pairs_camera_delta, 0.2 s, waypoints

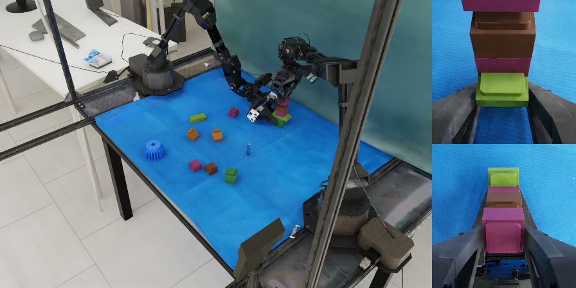R 242 -162 1399, 0 76 65, -61 51 -60, 31. L 232 -91 1469, 74 66 -14, -59 52 -62, 31. Camera 891, 0 -77 -64

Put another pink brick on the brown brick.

R: position x=+0 y=+3 z=+3 rotation rx=+0.1 ry=+0.0 rz=+0.0 grip=-15 | L: rotation rx=-0.2 ry=+0.2 rz=+0.2 grip=-15
